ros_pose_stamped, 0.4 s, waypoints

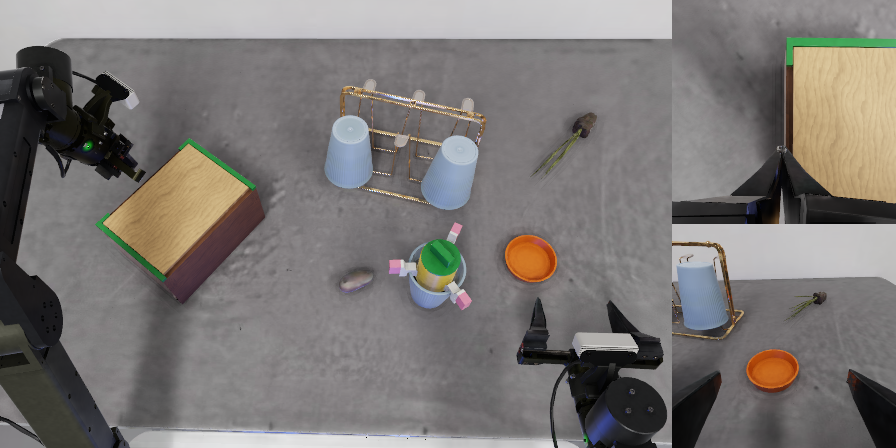R 240 -311 120, 96 -3 -27, -4 -100 -2, 94. L 449 338 157, 27 -20 -94, -60 -80 0, 0. Camera 1 -6 864, 44 3 -90, 2 -100 -3
right_pose: {position: {x: 0.2400, y: -0.3107, z: 0.1201}, orientation: {x: 0.796, y: -0.021, z: 0.604, w: 0.003}}
right_gripper: {position: 0.0940}
left_pose: {position: {x: 0.4488, y: 0.3380, z: 0.1575}, orientation: {x: 0.935, y: -0.312, z: 0.161, w: 0.055}}
left_gripper: {position: 0.0000}

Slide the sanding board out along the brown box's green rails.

right_pose: {position: {x: 0.2400, y: -0.3107, z: 0.1200}, orientation: {x: 0.796, y: -0.021, z: 0.604, w: 0.003}}
left_pose: {position: {x: 0.4481, y: 0.3349, z: 0.1178}, orientation: {x: 0.933, y: -0.316, z: 0.162, w: 0.055}}
